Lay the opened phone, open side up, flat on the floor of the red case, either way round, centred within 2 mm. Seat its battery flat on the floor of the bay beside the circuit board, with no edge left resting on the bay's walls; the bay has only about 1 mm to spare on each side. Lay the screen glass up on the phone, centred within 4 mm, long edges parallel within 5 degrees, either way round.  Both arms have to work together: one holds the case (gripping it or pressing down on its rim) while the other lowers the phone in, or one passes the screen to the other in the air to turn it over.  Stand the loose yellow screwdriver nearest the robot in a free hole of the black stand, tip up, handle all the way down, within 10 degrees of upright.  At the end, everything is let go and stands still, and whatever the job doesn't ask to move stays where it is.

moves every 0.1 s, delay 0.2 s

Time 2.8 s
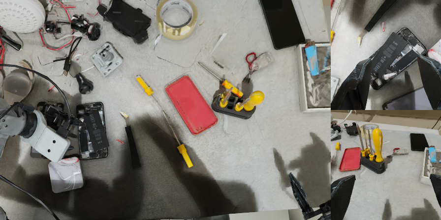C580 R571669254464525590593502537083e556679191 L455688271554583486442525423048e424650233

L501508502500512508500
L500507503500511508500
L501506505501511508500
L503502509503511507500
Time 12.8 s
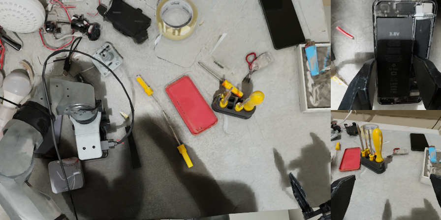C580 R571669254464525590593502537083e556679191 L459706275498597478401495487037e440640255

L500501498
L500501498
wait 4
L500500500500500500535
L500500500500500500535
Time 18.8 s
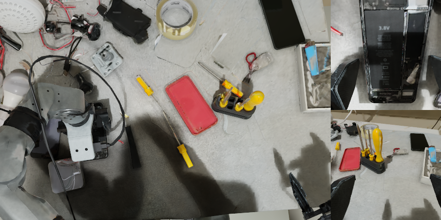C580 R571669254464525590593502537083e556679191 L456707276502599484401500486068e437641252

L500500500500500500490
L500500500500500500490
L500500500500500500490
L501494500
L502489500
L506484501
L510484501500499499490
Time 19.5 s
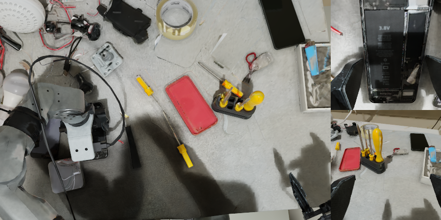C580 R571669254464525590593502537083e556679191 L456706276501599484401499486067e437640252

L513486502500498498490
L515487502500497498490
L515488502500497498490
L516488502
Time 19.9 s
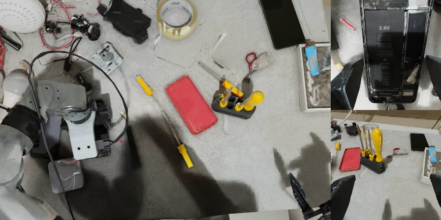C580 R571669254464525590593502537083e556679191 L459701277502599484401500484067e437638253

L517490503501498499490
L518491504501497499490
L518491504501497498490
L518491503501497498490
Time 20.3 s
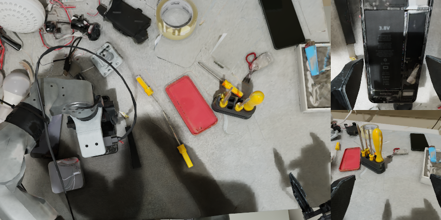C580 R571669254464525590593502537083e556679191 L464698278503599485402500481067e438636253

L518491504501497498490
L518491504501497498490
L519492504501497498490
L519493504501497498490
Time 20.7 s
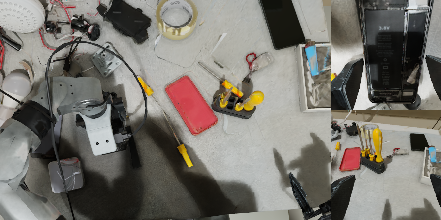C580 R571669254464525590593502537083e556679191 L469696280505599486403502477067e440635255

L520493505501497498490
L520493505501497498490
L520492505501497498490
L520493506502497498490
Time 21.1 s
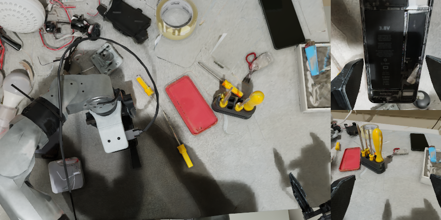C580 R571669254464525590593502537083e556679191 L475695281506599487404502474067e443635256

L520492506502497498490
L519492506502497498490
L519493505501497497490
L519494505501497497490
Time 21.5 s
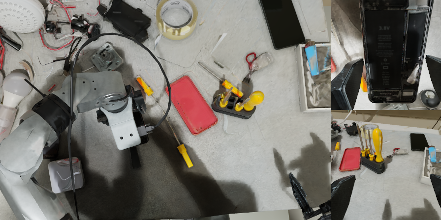C580 R571669254464525590593502537083e556679191 L480694283507599489405503470067e446635258

L520494506502496498490
L520494507502496498490
L520494507502496498490
L520494507502496498490
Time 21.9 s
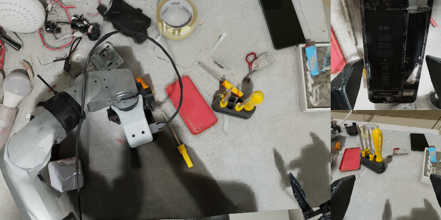C580 R571669254464525590593502537083e556679191 L486694284508599490406504467067e449635260

L519493507502496498490
L519493507502496497490
L518494507502496497490
L519495507502497498490
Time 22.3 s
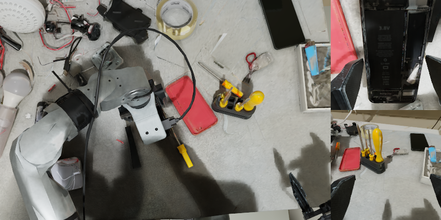C580 R571669254464525590593502537083e556679191 L492694285509599491407505463067e453635261

L520495507502497498490
L520495507502496497490
L519495507502496497490
L520495507502496497490
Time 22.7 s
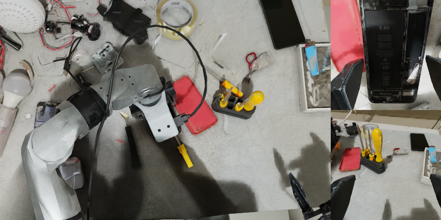C580 R571669254464525590593502537083e556679191 L497694287510599492409506460067e458636263

L520496507502496498490
L519496507502496498490
L518496507502496498490
L518497507502497497490
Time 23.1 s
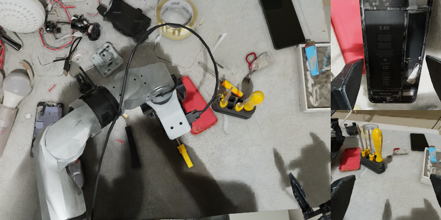C580 R571669254464525590593502537083e556679191 L503695288511599494410507456067e462637263

L517498507502497497490
L516498506502497497490
L513498505501497498490
L512499505501497498490
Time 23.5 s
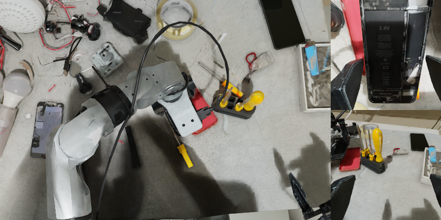C580 R571669254464525590593502537083e556679191 L508696290513599496412510454067e467638264

L511499504501497498490
L509500504
L509499504
L508500503
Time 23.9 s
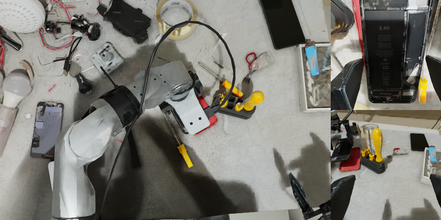C580 R571669254464525590593502537083e556679191 L511697291514599497413510452067e470639264

L507499503501499499490
L507500503
L507500503501498499490
L506500503
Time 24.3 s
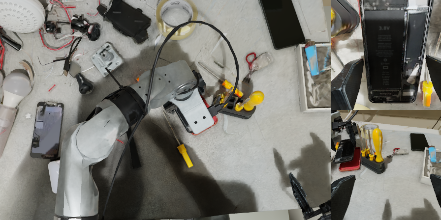C580 R571669254464525590593502537083e556679191 L514698292514599497414511451067e472640264

L505499503
L505501503
L504502503
L503502502
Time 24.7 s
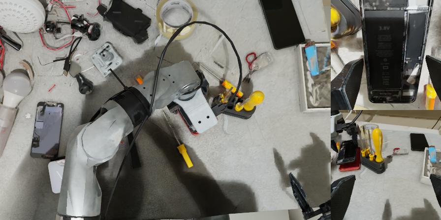C580 R571669254464525590593502537083e556679191 L515699292514599498415511449067e474641263

L502502502
L502502502
L503502502501500499490
L502501503
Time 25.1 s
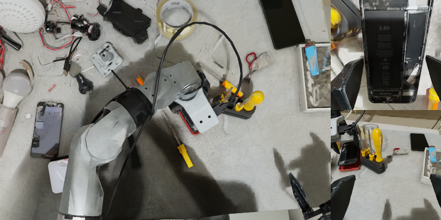C580 R571669254464525590593502537083e556679191 L516700292515599497415512449067e475643263

L501499503
L501498502
L501498502
L501498501
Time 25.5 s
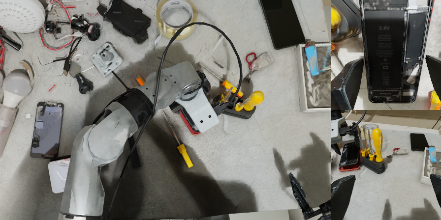C580 R571669254464525590593502537083e556679191 L516701292516599498415512448067e475643263

L501498501
L500498501
L500498501
L500498501
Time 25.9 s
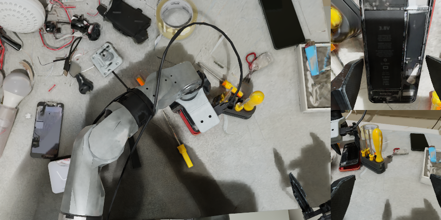C580 R571669254464525590593502537083e556679191 L516701292516599498415512449067e475643263

L500498501
hold
hold
hold
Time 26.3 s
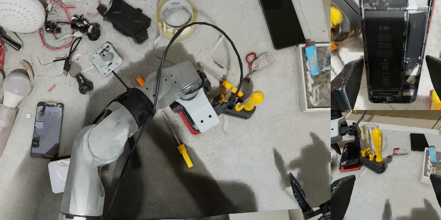C580 R571669254464525590593502537083e556679191 L516701293516599498415513449067e476643263

hold
L500503501
L500505501
L501506502
L500506501
L500506500
L499507500
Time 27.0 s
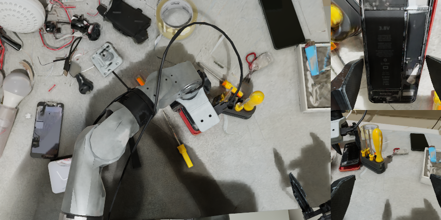C580 R571669254464525590593502537083e556679191 L517702293516599499415513449067e476644263

L499506499
L499505497
L498504495
L498503495
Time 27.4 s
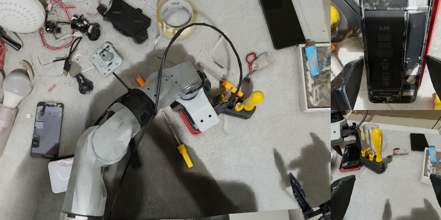C580 R571669254464525590593502537083e556679191 L517703293516599499415513449067e476645263

L499503495
L500502495500500501490
L499502496499500502490
L500502497499500503490
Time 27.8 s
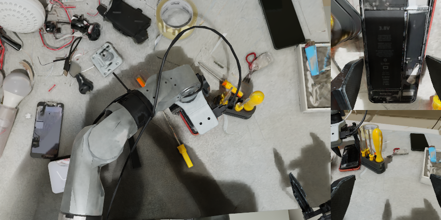C580 R571669254464525590593502537083e556679191 L516704292516599498415513449067e475644263

L499502497499499503490
L499502497498499503490
L499503497498499503490
L500503497498500503490
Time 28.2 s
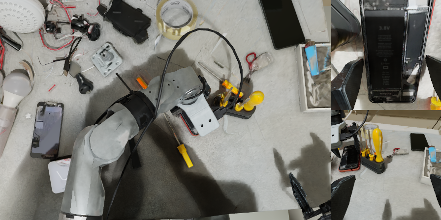C580 R571669254464525590593502537083e556679191 L516704291513599498415510449067e476644263

L500502498
L500502498
L500502498
L500502498
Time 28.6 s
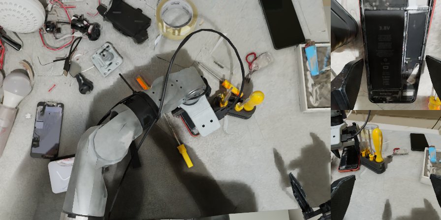C580 R571669254464525590593502537083e556679191 L516704291510599497414507449067e477645263

L500502498
L500501498
hold
hold
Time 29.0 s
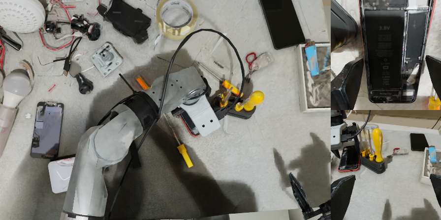C580 R571669254464525590593502537083e556679191 L516704290510599497414507449067e477645263

hold
hold
L500501500500500500514
L500501500500500500507
hold
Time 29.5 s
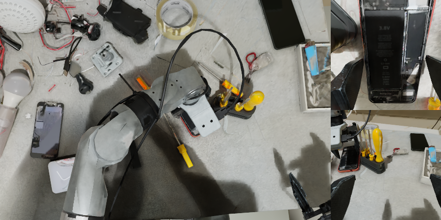C580 R571669254464525590593502537083e556679191 L516704290510599496414507449069e477645263

hold
hold
hold
hold
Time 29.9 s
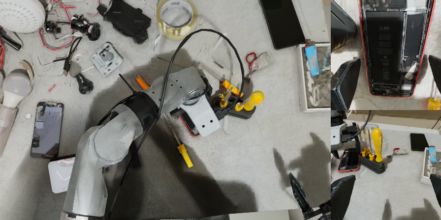C580 R571669254464525590593502537083e556679191 L516705290510599496414507449073e477644263

L498494500
L495489500
L492486498500502500500
L491486497
L490488496500503500500
L489490496500503500500
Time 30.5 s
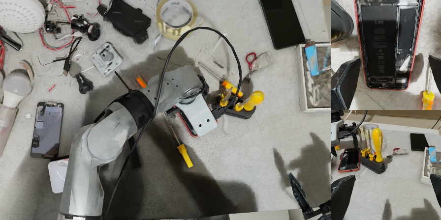C580 R571669254464525590593502537083e556679191 L513701290509599496414506449073e473642263

L488491496500504500500
L487492497501504500500
L487493496501504500500
L486494497501505500500
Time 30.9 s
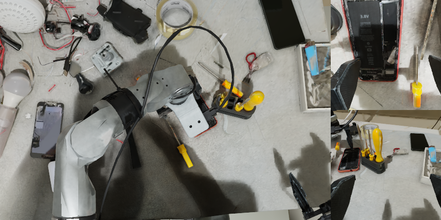C580 R571669254464525590593502537083e556679191 L508699289509600495413505452073e468639264

L486494497501505500500
L486494497502505500500
L486494497502505500500
L486494497502505500500
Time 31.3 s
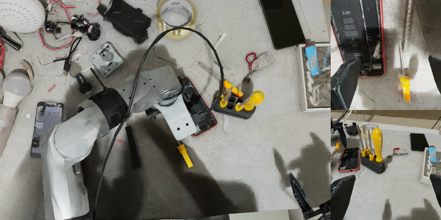C580 R571669254464525590593502537083e556679191 L502697288508600495411505455073e462637263

L486494498501505500500
L487494498501504500500
L487495498501504500500
L486496497502505500500e485501496
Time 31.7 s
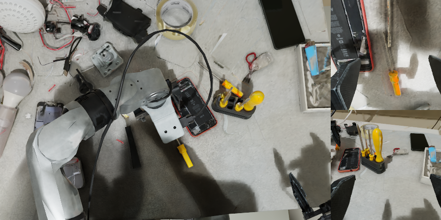C580 R571669254464525590593502537083e556679191 L496696287507600495409505459073e457635262

L486496497502505500500e484501496
L487495497502505500500
L487495497501505500500
L486496497501505500500
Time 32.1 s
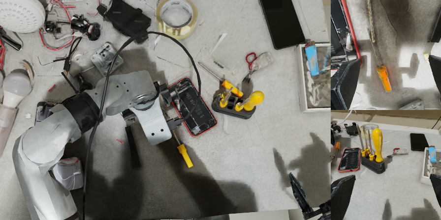C580 R571669254464525590593502537083e556679191 L491695286507600496408505462073e452635261

L486497497501505500500
L487497497501505500500
L486498496501505500500
L486498496501505500500
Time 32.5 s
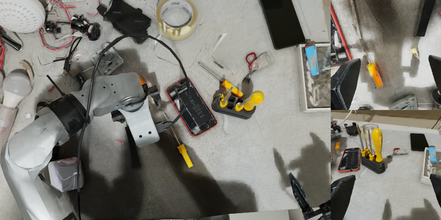C580 R571669254464525590593502537083e556679191 L485694285506600496406504466073e448634259

L485498497501505500500
L486499497501505500500
L485499496501505500500
L485499496501505500500
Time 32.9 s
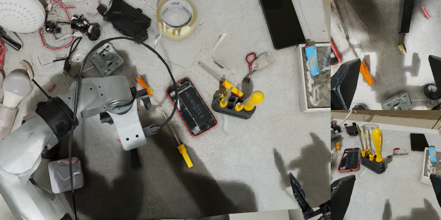C580 R571669254464525590593502537083e556679191 L479694284505600497405504470073e444633257

L485499496500505500500
L486500496500504500500
L486500496500504500500
L485500497501504500500
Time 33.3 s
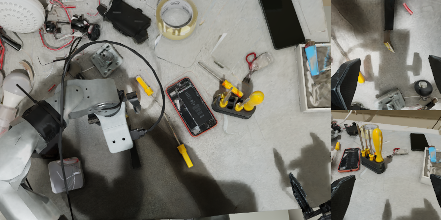C580 R571669254464525590593502537083e556679191 L474693282504600497403503475073e440633254

L485500496501505500500e489505493
L485501496501505500500e489506493
L486499497501505500500
L486497499501505500500
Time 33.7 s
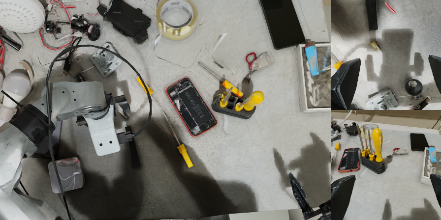C580 R571669254464525590593502537083e556679191 L468694281504600497403503478073e437633252

L485498498501504500500
L485499498501504500500
L486500498501504500500
L486501498501504500500
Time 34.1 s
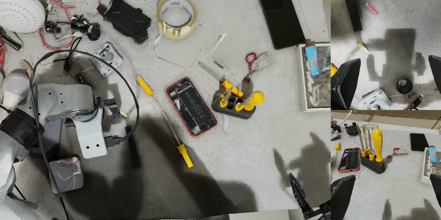C580 R571669254464525590593502537083e556679191 L462694280503600497402502483073e435634250

L484501498501504500500
L484501497501504500500
L484501497501504500500
L484501497501504500500
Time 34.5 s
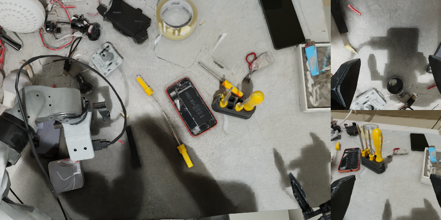C580 R571669254464525590593502537083e556679191 L457694279502600498401502487073e432634247

L484501498501504500500
L485501498500504500500
L484501498500503500500
L484501497501503500500
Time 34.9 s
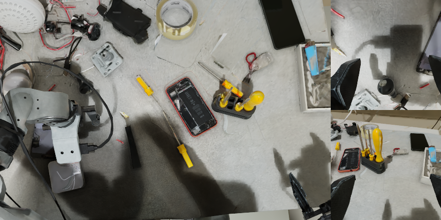C580 R571669254464525590593502537083e556679191 L451694278502600498400501491073e431634245

L483502497501503500500
L483502497501504500500
L483503498500504501500
L482502497501504501500
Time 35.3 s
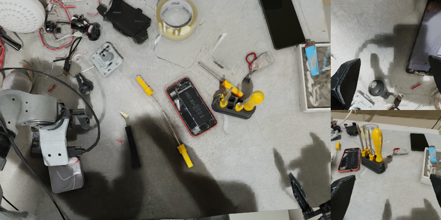C580 R571669254464525590593502537083e556679191 L446695277502600499400502495073e429635243

L483502497501504501500
L484502497501504500500
L485503498500503501500
L486503498500502501500
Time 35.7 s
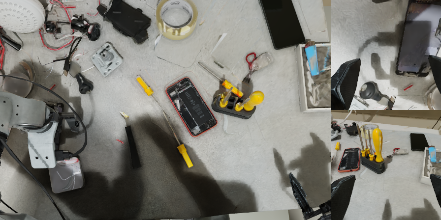C580 R571669254464525590593502537083e556679191 L440696276501600499400501500073e428635242

L487503499501502501500
L488502498
L489502499501502501500
L490502498
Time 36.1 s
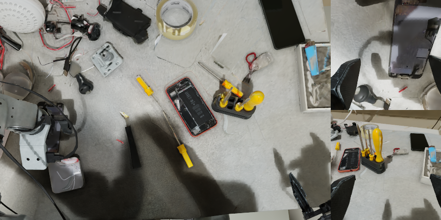C580 R571669254464525590593502537083e556679191 L436697275501600500400501502073e428636241

L492502499
L492502498500501500500
L493503498
L492503498500502501500
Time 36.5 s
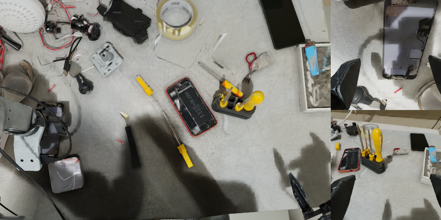C580 R571669254464525590593502537083e556679191 L434697275501600500400501504073e427636241

L493503499
L492503498
L494503498e500494499
L494503498e500493499
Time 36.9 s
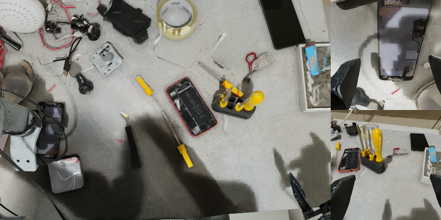C580 R571669254464525590593502537083e556679191 L432698275501600500400501505073e427636240

L493506497
L493509494498501501500
L494507497
L495506498
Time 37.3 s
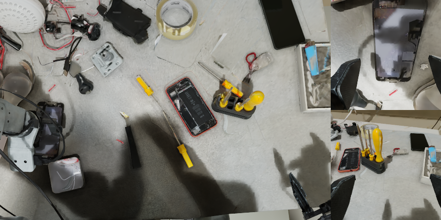C580 R571669254464525590593502537083e556679191 L431699275501600500400501505073e427635240

L495506498
L496504498
L497503499
L498501499
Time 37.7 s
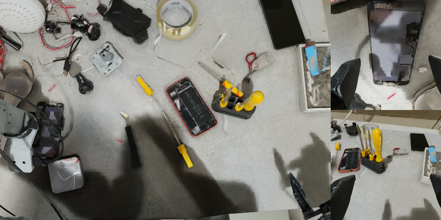C580 R571669254464525590593502537083e556679191 L430701274501600500400501506073e427636240

L498501498
L499501498
L499501498
L499501499
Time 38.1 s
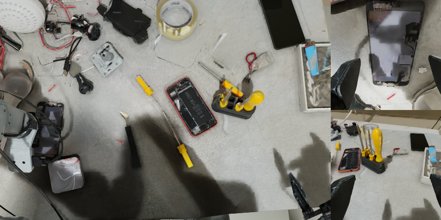C580 R571669254464525590593502537083e556679191 L430701274501600500400501506073e427636240

hold
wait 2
L499503500501501501504
L499506500
L499507500
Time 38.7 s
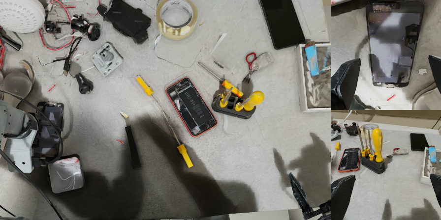C580 R571669254464525590593502537083e556679191 L430701274500600500400500506074e427636240

L499505501
L500505500
L500505500
L501506500
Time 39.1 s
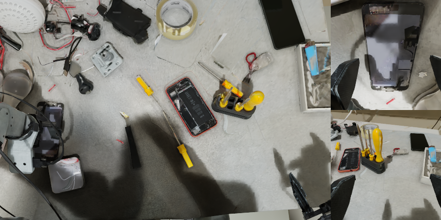C580 R571669254464525590593502537083e556679191 L429703274499600501400499507076e427637240

L501506501
L500506501
L500505501
L500505500
